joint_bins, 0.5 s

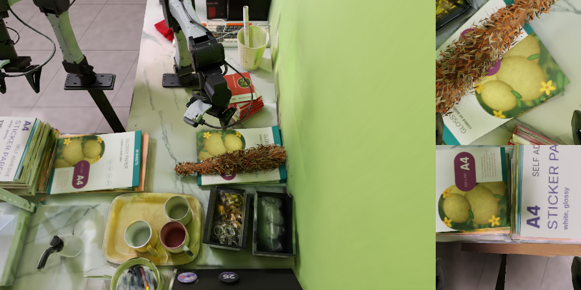R joints -12 77 98 -83 -7 -12, 277 -249 306, 48 1 -88, 2 -100 0, 98. L joints 21 96 97 -76 4 55, 335 329 210, 27 3 -96, -53 -83 -18, 98. Camera 828 345 1014, -45 0 -89, 0 100 0

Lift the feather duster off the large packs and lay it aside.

128 128 128 128 128 128 255 139 176 160 128 122 209 255
